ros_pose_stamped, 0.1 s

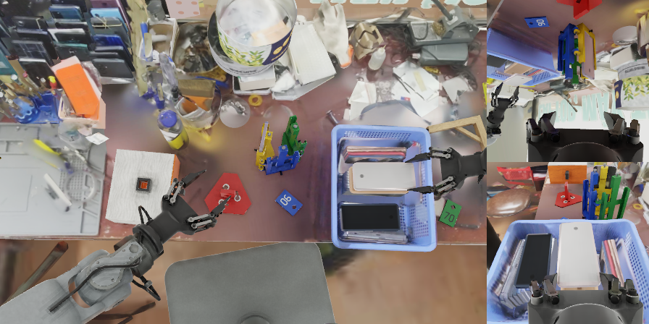R 347 -423 131, 12 72 -68, 98 -18 -2, 68. L 375 33 279, 52 -77 -38, 83 56 0, 76. Camera 177 11 1228, 24 -4 -97, -18 -98 0
right_pose: {position: {x: 0.3469, y: -0.4230, z: 0.1313}, orientation: {x: -0.706, y: -0.586, z: -0.300, w: 0.260}}
right_gripper: {position: 0.0676}
left_pose: {position: {x: 0.3752, y: 0.0333, z: 0.2792}, orientation: {x: 0.390, y: 0.732, z: -0.260, w: 0.494}}
left_gripper: {position: 0.0758}

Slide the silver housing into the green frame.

right_pose: {position: {x: 0.3613, y: -0.4074, z: 0.1782}, orientation: {x: -0.708, y: -0.598, z: -0.320, w: 0.196}}
right_gripper: {position: 0.0572}
left_pose: {position: {x: 0.3752, y: 0.0332, z: 0.2794}, orientation: {x: 0.391, y: 0.732, z: -0.260, w: 0.494}}
left_gripper: {position: 0.0759}
